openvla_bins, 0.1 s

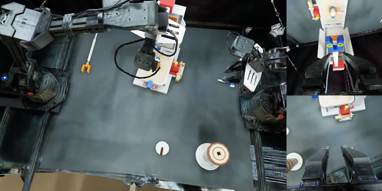R 279 -68 668, -49 10 87, 42 -84 34, 25. L 50 -197 615, 15 -12 98, -95 -29 11, 23. Camera 802, 1 -38 -93

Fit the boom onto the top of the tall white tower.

128 128 128 128 128 128 99 128 128 128 128 128 128 92
